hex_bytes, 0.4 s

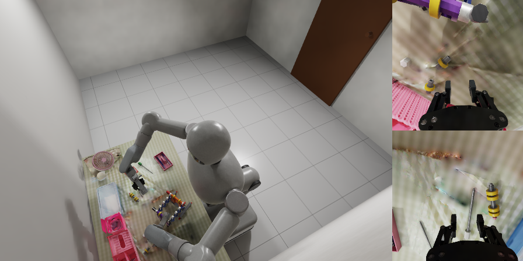R -401 1471 629, 10 99 -4, -76 5 -65, 33. L -216 1479 291, 0 99 11, 95 4 -31, 30. Camera 1615, 0 79 61, 100 0 0

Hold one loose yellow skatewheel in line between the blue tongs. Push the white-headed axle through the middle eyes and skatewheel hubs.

5CF8289057C26528718458017CD86F84F7D69AC8D0
